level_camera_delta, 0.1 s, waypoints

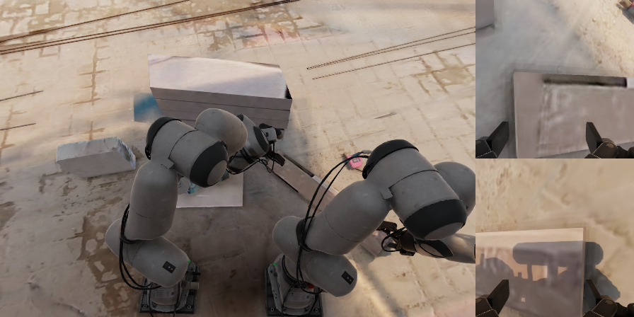R 580 1128 258, -31 89 32, 62 45 -65, 89. L 174 1127 603, 53 85 -2, 64 -41 -65, 89. Camera 1172, 0 88 48, 100 0 0

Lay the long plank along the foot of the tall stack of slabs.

R503518505498499498499 L505515502502499501500
